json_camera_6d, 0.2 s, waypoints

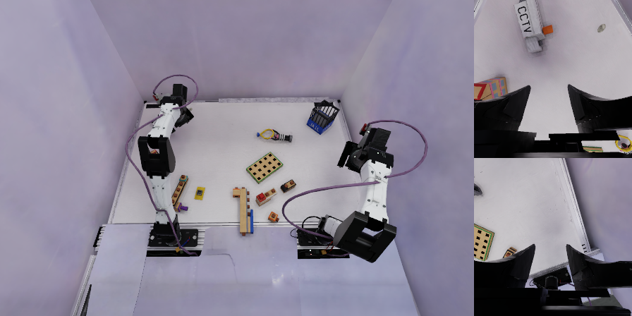R 460 35 883, 24 -1 97, 91 35 -22, 70. L -285 -160 1077, -38 8 92, 70 -62 34, 80. Camera 953, -2 -51 -86
{"right": {"position": [0.460, 0.035, 0.883], "rotation": [0.336, -0.937, -0.097, 0.909, 0.350, -0.225], "gripper": 0.070}, "left": {"position": [-0.285, -0.160, 1.077], "rotation": [-0.601, -0.778, -0.181, 0.705, -0.623, 0.339], "gripper": 0.080}}

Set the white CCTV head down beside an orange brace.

{"right": {"position": [0.460, 0.035, 0.884], "rotation": [0.327, -0.940, -0.097, 0.914, 0.341, -0.220], "gripper": 0.070}, "left": {"position": [-0.325, -0.177, 1.075], "rotation": [-0.655, -0.698, -0.290, 0.614, -0.715, 0.335], "gripper": 0.081}}
